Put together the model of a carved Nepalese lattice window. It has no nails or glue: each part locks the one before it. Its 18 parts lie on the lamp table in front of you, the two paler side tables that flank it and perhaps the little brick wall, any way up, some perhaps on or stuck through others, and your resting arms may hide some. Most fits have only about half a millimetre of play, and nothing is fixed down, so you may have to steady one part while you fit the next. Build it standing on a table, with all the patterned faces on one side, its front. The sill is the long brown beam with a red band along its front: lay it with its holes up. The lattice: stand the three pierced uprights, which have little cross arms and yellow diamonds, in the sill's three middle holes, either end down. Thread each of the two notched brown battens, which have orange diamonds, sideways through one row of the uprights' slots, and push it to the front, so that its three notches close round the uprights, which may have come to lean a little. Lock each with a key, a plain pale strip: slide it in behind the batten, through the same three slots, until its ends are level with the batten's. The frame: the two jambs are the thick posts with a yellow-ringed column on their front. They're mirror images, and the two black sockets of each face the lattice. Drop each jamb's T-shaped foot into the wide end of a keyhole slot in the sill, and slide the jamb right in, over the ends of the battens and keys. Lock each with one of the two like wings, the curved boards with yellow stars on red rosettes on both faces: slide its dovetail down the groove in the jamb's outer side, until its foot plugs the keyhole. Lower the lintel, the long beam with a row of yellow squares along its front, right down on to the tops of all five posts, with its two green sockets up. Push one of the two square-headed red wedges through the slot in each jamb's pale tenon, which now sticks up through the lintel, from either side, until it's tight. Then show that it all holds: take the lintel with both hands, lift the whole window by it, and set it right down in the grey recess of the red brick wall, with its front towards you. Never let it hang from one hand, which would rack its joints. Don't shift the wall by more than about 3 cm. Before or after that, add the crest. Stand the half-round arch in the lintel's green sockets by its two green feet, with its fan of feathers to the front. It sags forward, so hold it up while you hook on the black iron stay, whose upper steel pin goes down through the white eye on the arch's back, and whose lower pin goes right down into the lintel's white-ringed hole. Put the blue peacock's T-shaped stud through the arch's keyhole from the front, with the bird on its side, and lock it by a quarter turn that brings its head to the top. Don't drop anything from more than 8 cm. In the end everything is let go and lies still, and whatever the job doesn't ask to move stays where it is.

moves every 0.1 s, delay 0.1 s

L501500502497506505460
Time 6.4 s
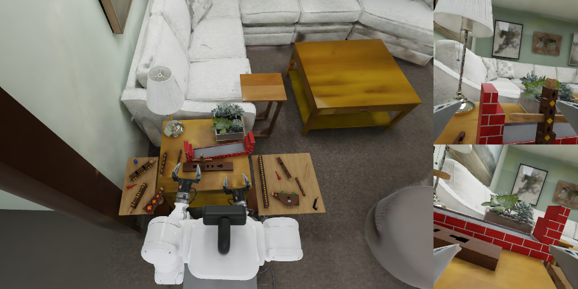C560 R529833383483489598595471513108e560770277 L460807390512486598598488486107e453770252

L501500504493511509460
L499497504493513512460
L500497503493514512460
L500498504493513512460
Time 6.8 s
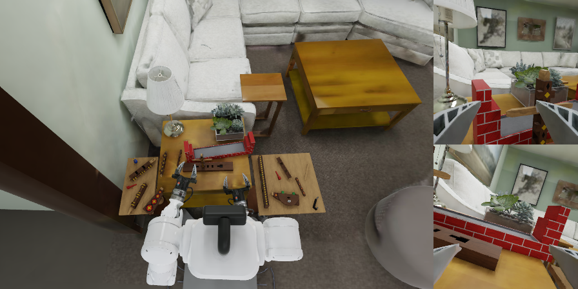C560 R529833383483489598595471513108e560770277 L461807391528498596596498472055e445768251

L499497504493513512471
L500497504493514512486
L499496506493514512500
L499496506493513511500
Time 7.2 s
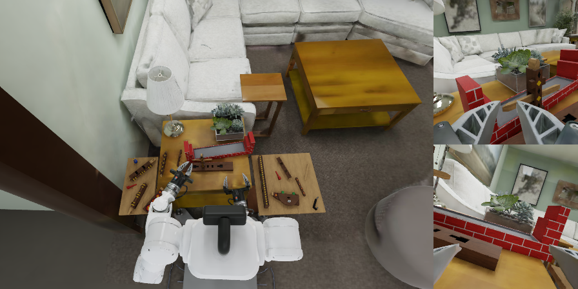C560 R529833383483489598595471513108e560770277 L462808392545515588588509453018e432765254

L499496506494513511500
L500496506494514512500
L501497506493514512500
L501496507493513512500
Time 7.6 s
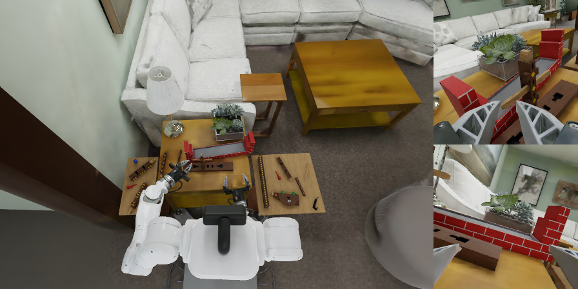C560 R529833383483489598595471513108e560770277 L462808394558532575575516436018e421761262

L501496507493514512500
L501495507493514511500
L498497508493513511500
L499497507494513512500
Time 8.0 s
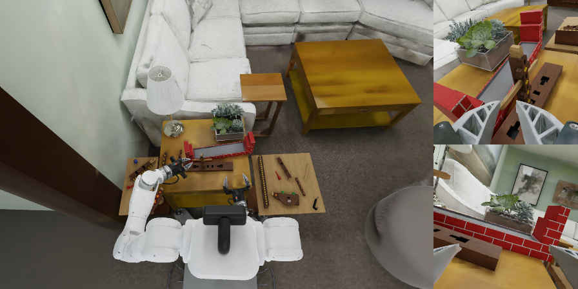C560 R529833383483489598595471513108e560770277 L463807395564550558558518421018e413756274

L499497508494513512500
L499496508493514511500
L498496508493513511500
L498495510493513512500
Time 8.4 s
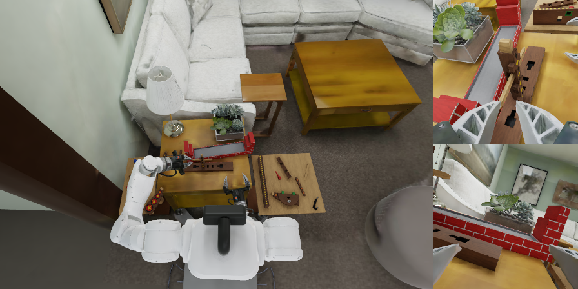C560 R529833383483489598595471513108e560770277 L463808396565566539538517409018e410751289

L499496509493513511500
L500494510494513511500
L501495509493513511500
L502495509493513511500
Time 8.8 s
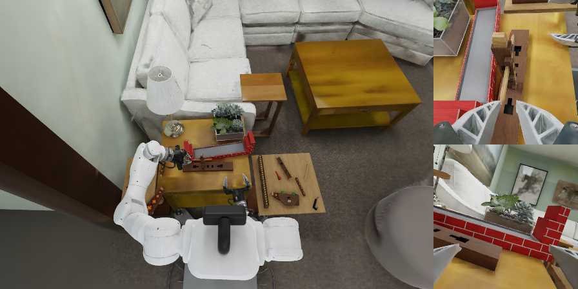C560 R529833383483489598595471513108e560770277 L462808397558579519517511402018e412745305

L501495510494513511500e515474543
L501495507497508506500e507480526
L498496505499502502500
L498499501
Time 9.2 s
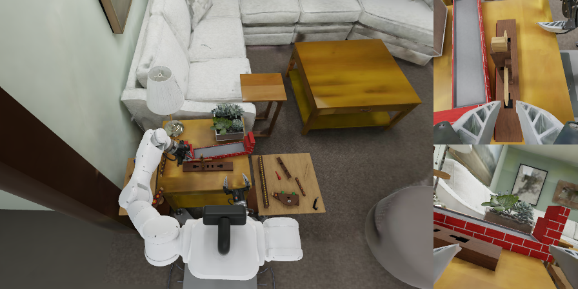C560 R529833383483489598595471513108e560770277 L463807400550586505502505400018e417738318

hold
hold
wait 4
L504508500499500501500
L509515501
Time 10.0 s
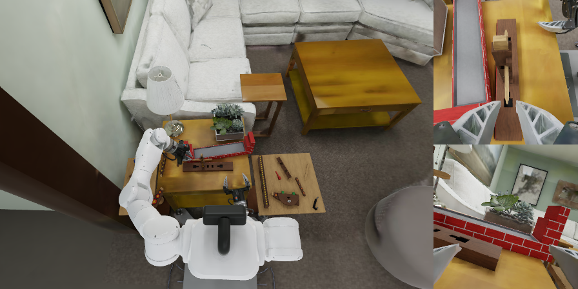C560 R529833383483489598595471513108e560770277 L462807400550586505502504400018e417738318

L510517502
L508515501499499501500
L506514500e500497503
L506513500e499496503
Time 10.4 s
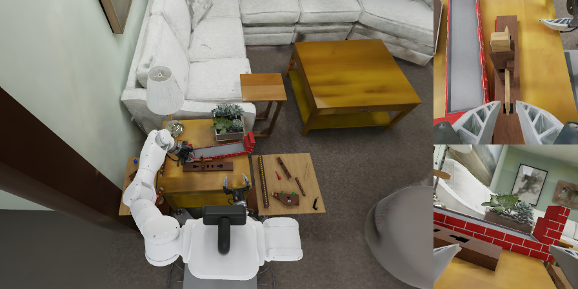C560 R529833383483489598595471513108e560770277 L467813401550587504503503400018e420739320

L499508500500500501482
L499502501501500500482
L500500501501500500494
hold
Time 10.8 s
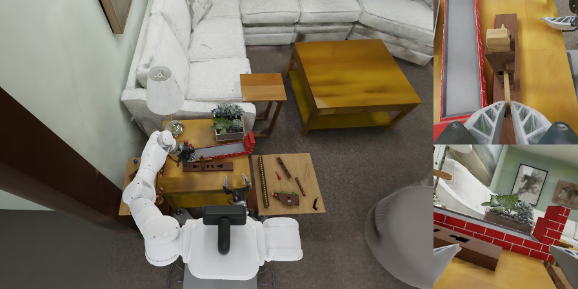C560 R529833383483489598595471513108e560770277 L468815401549587504503503400005e420738320

hold
hold
L493501500
L488500500
L485500500
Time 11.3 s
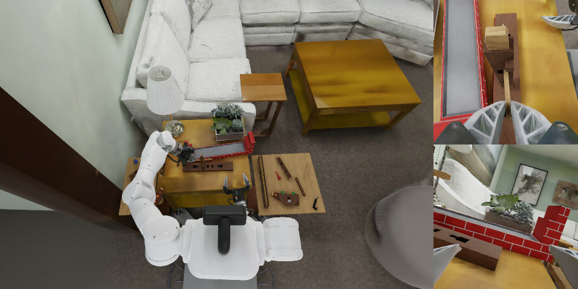C560 R529833383483489598595471513108e560770277 L466815400549587504502504400005e420738320

L485500500
L483500500
L482500500e493490501
L481500500e492489501
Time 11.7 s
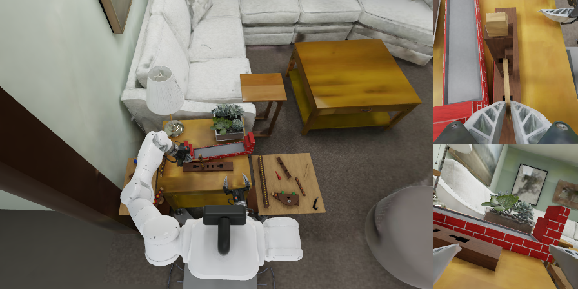C560 R529833383483489598595471513108e560770277 L461815400550587504502504400005e418737320

L480500500
L482499501
L483500500
L482499500
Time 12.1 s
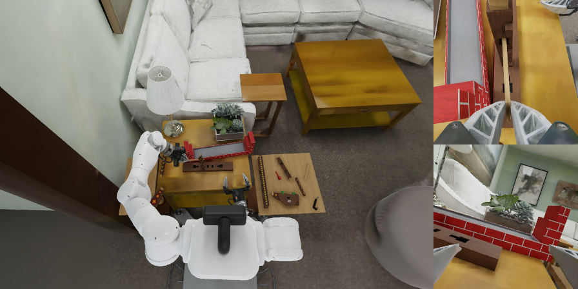C560 R529833383483489598595471513108e560770277 L454815400549587504502504400005e416734320

L482499500
L482499500
L483499500e496491502
L490490501e493488501
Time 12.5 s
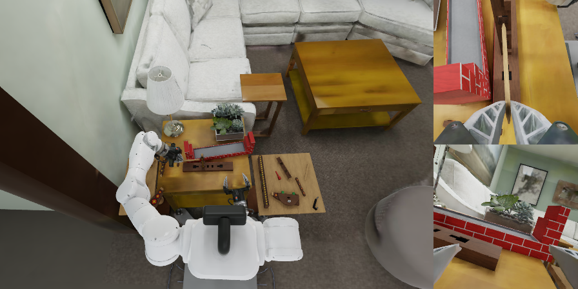C560 R529833383483489598595471513108e560770277 L448815400550587504502503400005e415732320

L493482501
L499476502
L500477501
L500485502
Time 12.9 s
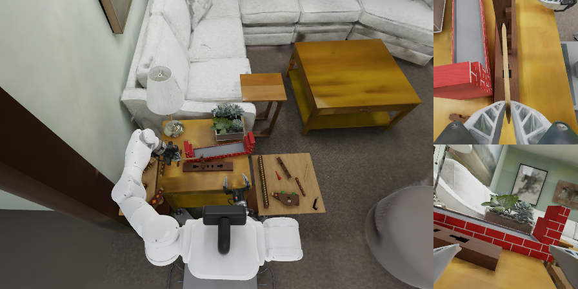C560 R529833383483489598595471513108e560770277 L446809400549587504503503400005e412729320

L500494502
hold
hold
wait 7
R495498502497496498460 L493510492499498500496
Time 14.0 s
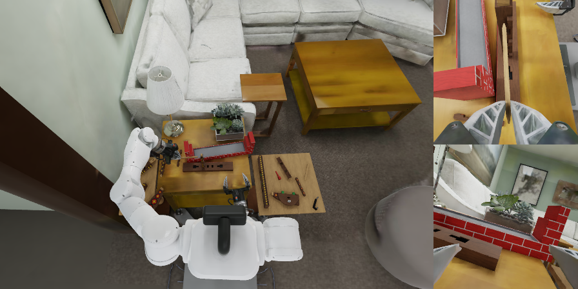C560 R529833383483489598595471513108e561770276 L446806400549587504503504400005e411728319

R489495504494493495460 L486521484499497500496
R492492504493492494460 L480529478499496500496
R498496500496495497463 L488519485
R498495501496496497475 L489518485498498501496
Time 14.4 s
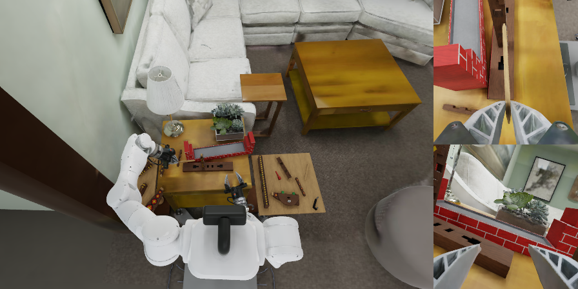C560 R524832385474498597591467524054e568769271 L441813395549587506507503400005e408730314

R491497503493493495490 L487522483499497500496
R489491504494492495500 L482528478499496500496
R497495502497495496500 L488519484e493498490
R495495502496495497500 L489518485499498500496e494498492
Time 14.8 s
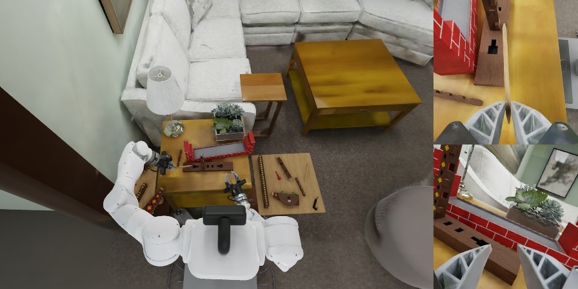C560 R521830386466508594587464534037e575767268 L435821389549587507511502401005e405731309

R491496503493493495500 L484523483499498501496
R488490505494491495500 L480529477498496501496
R494494503497495497500 L488519483498497501496
R494494504497495496500 L488520484498498500496
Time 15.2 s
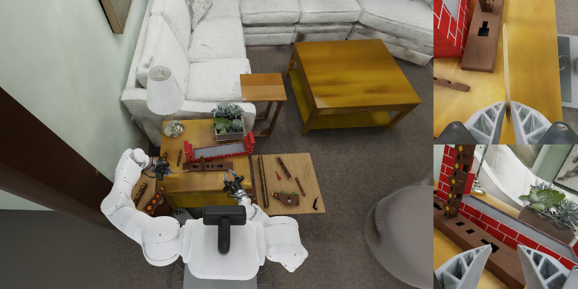C560 R517829388458518589581463545037e581765268 L430829384548587508515501401005e403732306

R489495504493492494500 L486524484499497500497
R488489507494491495500 L482529479499496501496
R486488509493490494500 L488529483
R483489509491488492500 L492531487498499500497
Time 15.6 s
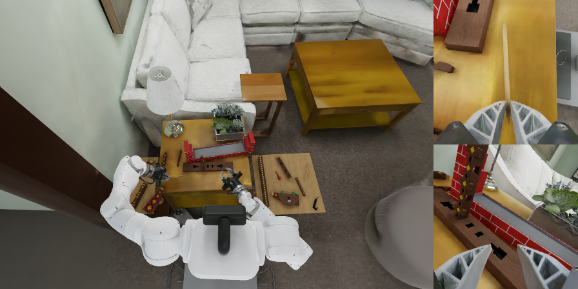C560 R512828389451531581572462558037e586764271 L425837378548587510518501402005e403734303

R481484512491487492500 L497520493
R482484513491487491500 L499508497
R482482514491487491500 L499502499
R481482515491488492500
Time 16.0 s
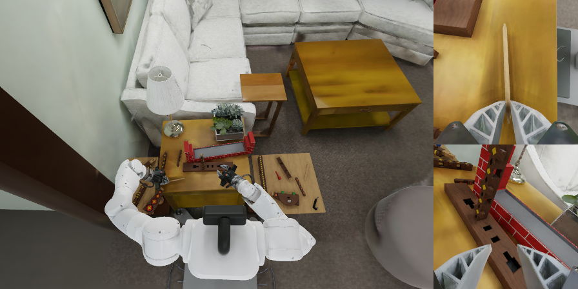C560 R505826391442550564555466576037e589761281 L423844376548587509519500402004e405737304

R481481516492488492500
R480482515492487492500
R480482516491487492500
R479481517491488492500
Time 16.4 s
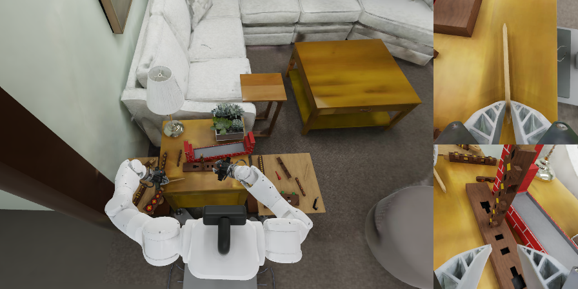C560 R497822393439567543536474590037e587758298 L423844376548587509519500402004e405737304

R478480518492488492500
R478480518492487492500
R480482517492488493500
R482483516494490494500
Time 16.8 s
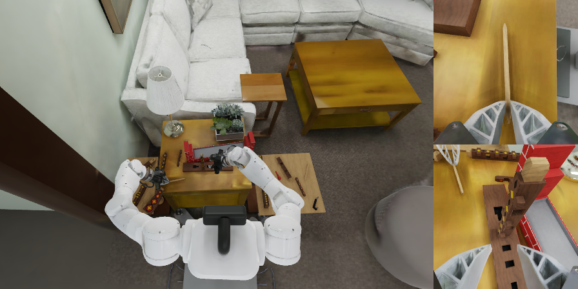C560 R490818396442579520516487598037e579750317 L423844376548587509519500402004e405737304

R484486513495492495500
R489490509498496497500
R491491507499497498500
R493496502497496497500
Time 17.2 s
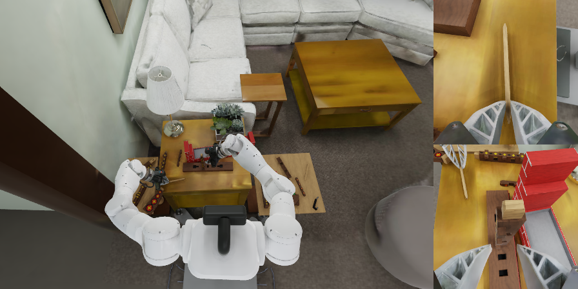C560 R486814400445583510507493600037e570742329 L423844376548587509519500402004e405737304

R492495504497496497500
R492494504498496498500
R493495504498496498500
R494496503498497498500
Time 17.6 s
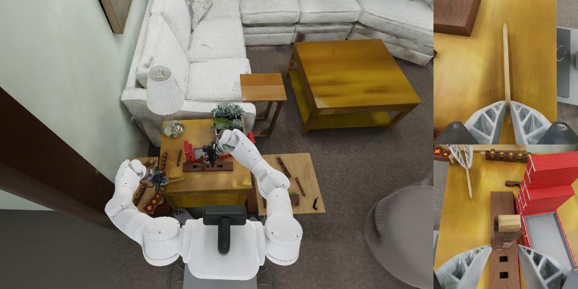C560 R484813401448585503501497600037e564738333 L423844376548587509519500402004e405737304

R493495503498497498500
R494496502498497499500
R496497502
R498499501
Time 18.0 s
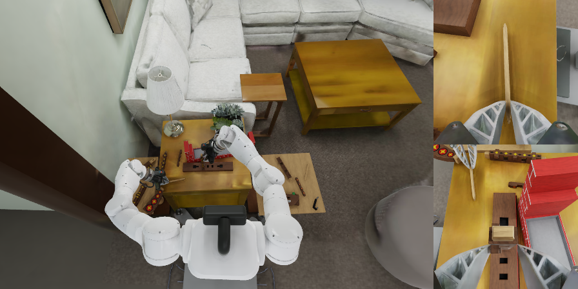C560 R482812402450586499497500600037e558734336 L423844376548587509519500402004e405737304

hold
hold
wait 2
L500502500
L500505500501500500497
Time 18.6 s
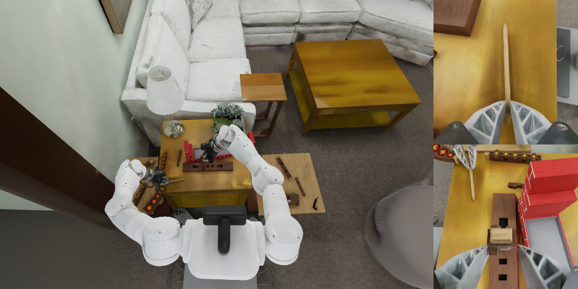C560 R482812402450586498497500600037e557734336 L423844376548587509519500402004e405737304

L500506500
L500506498
L500504499
L500502499
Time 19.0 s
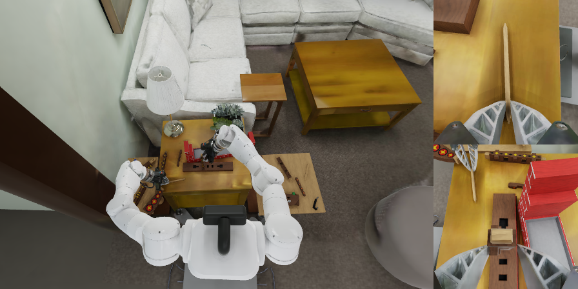C560 R482812402450586498497500600037e557734336 L423846376548587510518501402004e406738305

L500500500
hold
L500499500
L500498499
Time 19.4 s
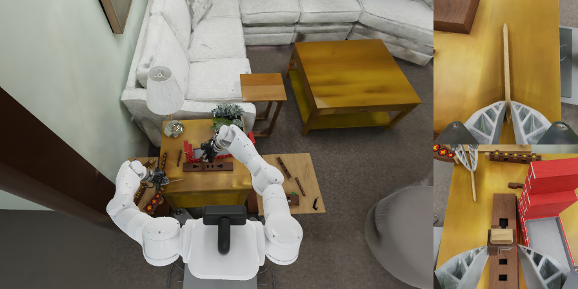C560 R482812402450586498497500600037e557734336 L423846376548587510519501402004e406738305

hold
hold
hold
hold
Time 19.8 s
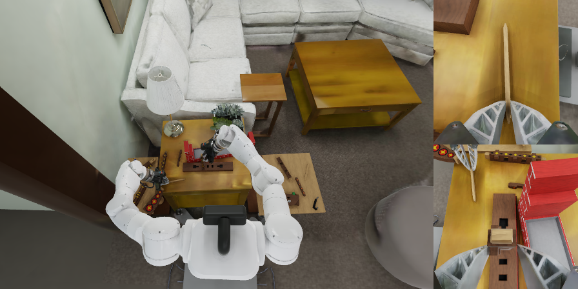C560 R482812402450586498497500600037e557734336 L423845376548587510518501402004e406737305

R495507499 L500500500500500500514
R491514498 L500500500500500500512
R489516496 L500500500500500500508
R490515496
R492514498 L496493500
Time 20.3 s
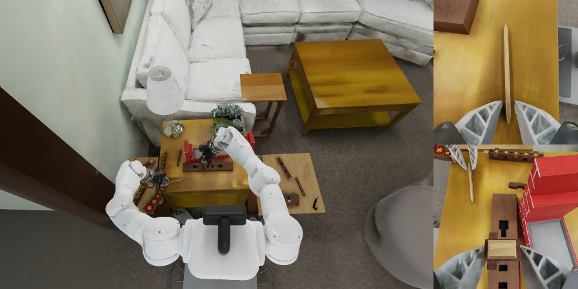C560 R479817401450586498497500600037e553734336 L423845376548587509518501402015e405737304

R493513499 L493487499
R495507499499501499464 L487477498
R497502499500501499464 L486473498
R499499500500500500477 L487477499
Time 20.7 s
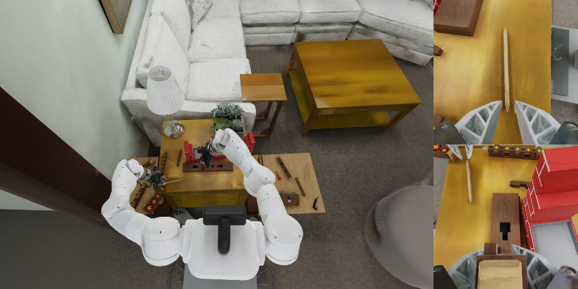C560 R477821401450587498498501600024e549734336 L420839375548587509519500402015e403734302

R500496500500500500477 L494488500
R501491501500500500477 L499496500
R501488501
R502488502
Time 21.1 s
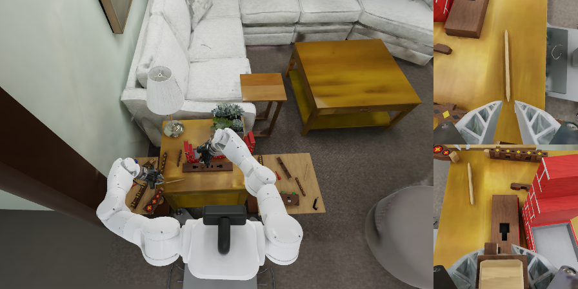C560 R476819400450587498497501600024e550734336 L418835375548587510519501402015e400732301

R502488502
R501489502
R501491503
R501492502
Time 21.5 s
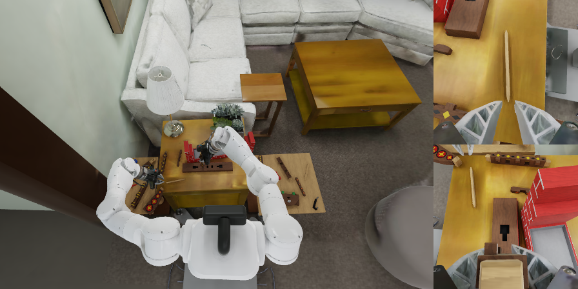C560 R476815400450587498497501600024e552733336 L418835375548587510519501402015e400732301

R501493502
R501493502
R502493502
R501493502
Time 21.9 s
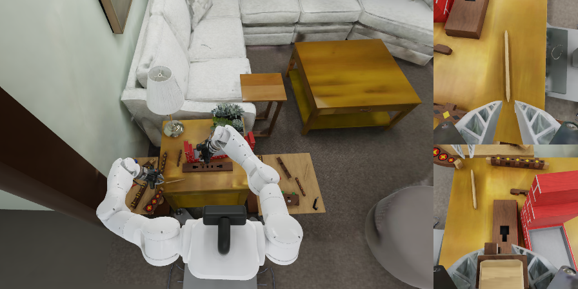C560 R476812401450587498497501600024e553733336 L418835375548587510519501402015e400732301

R501495502
R501497502
R501499502
R501499501
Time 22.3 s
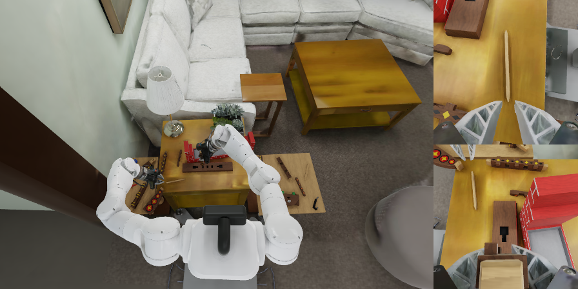C560 R476811401450587498497501600024e553733337 L418835375548587510518501402015e400732301

hold
hold
R502500501
hold
hold
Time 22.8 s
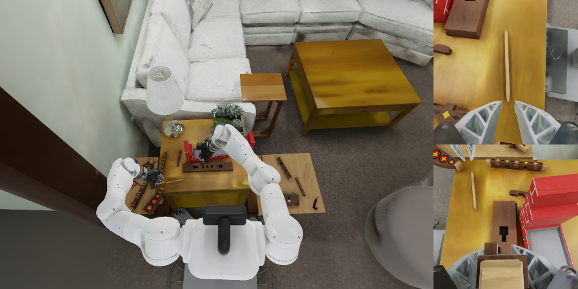C560 R476811401450587498497501600024e554733337 L418835375548587510518501402015e400732300

hold
hold
R514498499 L513495498500501502540
R528496496 L527490495500502505540
R538497497 L536488493500503506540
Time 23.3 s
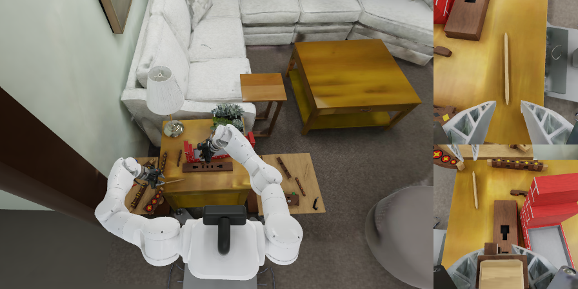C560 R479810400450586498497501600024e557733336 L420833375546588510519501402038e399730299

R527499498 L523493493499503504523
R527499498500500499490 L523494496499503504511
R530496495 L528493499499502507500
R538496497500499500490 L539490501500504506500
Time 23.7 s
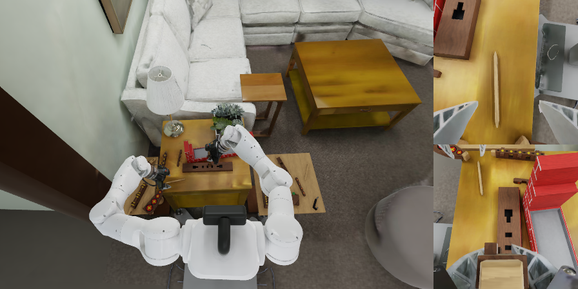C560 R490808398450587498496501600024e568735334 L431830372539592507517500401070e396728296

R526499498 L526493501501503504500
R526499498 L525496505501502504500
R530496495 L529497508500502506500
R538496497501500500490e531492493 L540494510499504506500
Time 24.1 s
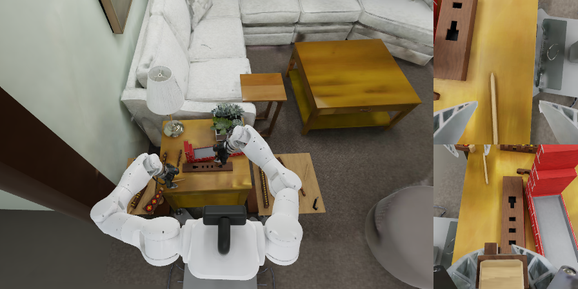C560 R501807397450586497495501600024e577735332 L441828373531595506514501401070e397728298

R526499498e522491496 L527495507500503504500
R529498499 L526497511501502503500
R532495497500499499490 L527501514500502506500
R538496497 L537500516499503506500
